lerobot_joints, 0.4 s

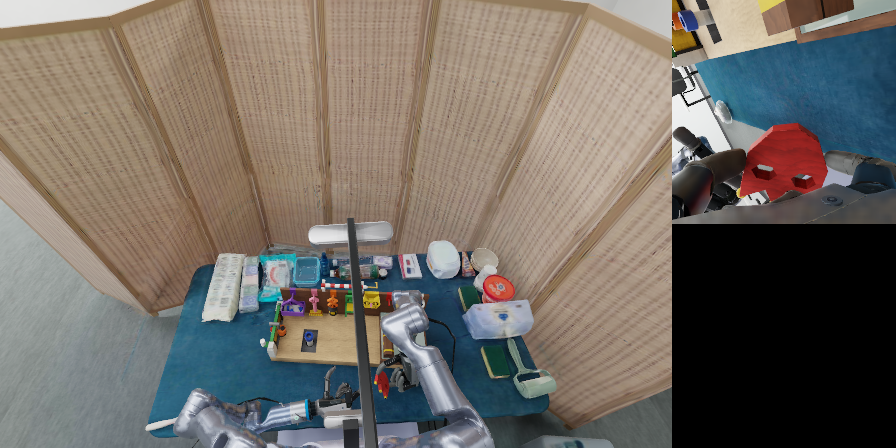R joints 110 -87 -50 -64 -158 72 -108, 250 -132 115, -1 81 -59, -33 -56 -76, 61, tips -15 89 130, -23 143 135, -28 81 85, -45 82 78, -63 85 72. L joints -32 -99 -2 -79 141 62 118, 253 -5 163, 92 -38 0, -38 -92 -13, 82, tips 0 74 139, 11 149 149, 16 84 79, 34 90 74, 51 88 66. Camera -105 22 1252, 69 -2 -73, -5 -100 -2
{"right_j1.pos": 110.3, "right_j2.pos": -87.1, "right_j3.pos": -49.9, "right_j4.pos": -63.9, "right_j5.pos": -158.2, "right_j6.pos": 72.3, "right_j7.pos": -108.0, "right_grip.pos": 58, "right_thumb_x.pos": -15.0, "right_thumb_y.pos": 88.7, "right_thumb_z.pos": 130.5, "right_index_x.pos": -22.9, "right_index_y.pos": 143.1, "right_index_z.pos": 134.9, "right_middle_x.pos": -28.2, "right_middle_y.pos": 81.5, "right_middle_z.pos": 85.3, "right_ring_x.pos": -45.0, "right_ring_y.pos": 82.3, "right_ring_z.pos": 77.6, "right_little_x.pos": -63.1, "right_little_y.pos": 85.1, "right_little_z.pos": 72.5, "left_j1.pos": -31.8, "left_j2.pos": -99.0, "left_j3.pos": -1.7, "left_j4.pos": -78.8, "left_j5.pos": 141.3, "left_j6.pos": 62.4, "left_j7.pos": 117.5, "left_grip.pos": 80, "left_thumb_x.pos": -0.5, "left_thumb_y.pos": 74.4, "left_thumb_z.pos": 138.9, "left_index_x.pos": 11.2, "left_index_y.pos": 148.5, "left_index_z.pos": 148.7, "left_middle_x.pos": 16.2, "left_middle_y.pos": 84.1, "left_middle_z.pos": 79.2, "left_ring_x.pos": 34.1, "left_ring_y.pos": 89.5, "left_ring_z.pos": 73.6, "left_little_x.pos": 51.4, "left_little_y.pos": 87.7, "left_little_z.pos": 66.4}

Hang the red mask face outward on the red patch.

{"right_j1.pos": 107.2, "right_j2.pos": -91.5, "right_j3.pos": -55.1, "right_j4.pos": -49.2, "right_j5.pos": -160.0, "right_j6.pos": 82.3, "right_j7.pos": -111.0, "right_grip.pos": 15, "right_thumb_x.pos": -15.1, "right_thumb_y.pos": 88.5, "right_thumb_z.pos": 130.7, "right_index_x.pos": -22.9, "right_index_y.pos": 143.1, "right_index_z.pos": 134.9, "right_middle_x.pos": -28.1, "right_middle_y.pos": 81.5, "right_middle_z.pos": 85.3, "right_ring_x.pos": -45.0, "right_ring_y.pos": 82.3, "right_ring_z.pos": 77.5, "right_little_x.pos": -63.1, "right_little_y.pos": 85.1, "right_little_z.pos": 72.5, "left_j1.pos": -40.1, "left_j2.pos": -99.9, "left_j3.pos": -3.9, "left_j4.pos": -84.1, "left_j5.pos": 141.4, "left_j6.pos": 49.2, "left_j7.pos": 121.6, "left_grip.pos": 77, "left_thumb_x.pos": -0.5, "left_thumb_y.pos": 74.4, "left_thumb_z.pos": 138.9, "left_index_x.pos": 11.2, "left_index_y.pos": 148.5, "left_index_z.pos": 148.7, "left_middle_x.pos": 16.2, "left_middle_y.pos": 84.1, "left_middle_z.pos": 79.2, "left_ring_x.pos": 34.1, "left_ring_y.pos": 89.5, "left_ring_z.pos": 73.6, "left_little_x.pos": 51.4, "left_little_y.pos": 87.7, "left_little_z.pos": 66.4}
